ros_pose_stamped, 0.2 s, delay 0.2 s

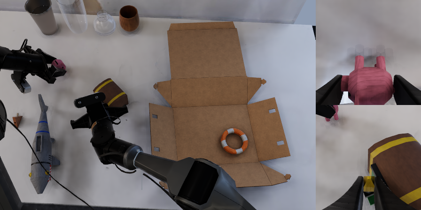R 373 197 63, 77 31 -57, 37 -93 0, 11. L 519 360 42, 42 -48 -77, 74 67 -2, 56. Camera -3 3 857, 44 1 -90, 5 -100 2
right_pose: {position: {x: 0.3735, y: 0.1966, z: 0.0629}, orientation: {x: -0.869, y: -0.168, z: -0.458, w: 0.087}}
right_gripper: {position: 0.0111}
left_pose: {position: {x: 0.5187, y: 0.3597, z: 0.0415}, orientation: {x: 0.378, y: 0.860, z: -0.145, w: 0.309}}
left_gripper: {position: 0.0562}

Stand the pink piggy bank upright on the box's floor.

right_pose: {position: {x: 0.3734, y: 0.1965, z: 0.0629}, orientation: {x: -0.869, y: -0.168, z: -0.458, w: 0.087}}
right_gripper: {position: 0.0000}
left_pose: {position: {x: 0.5181, y: 0.3605, z: 0.0353}, orientation: {x: 0.378, y: 0.862, z: -0.144, w: 0.306}}
left_gripper: {position: 0.0454}
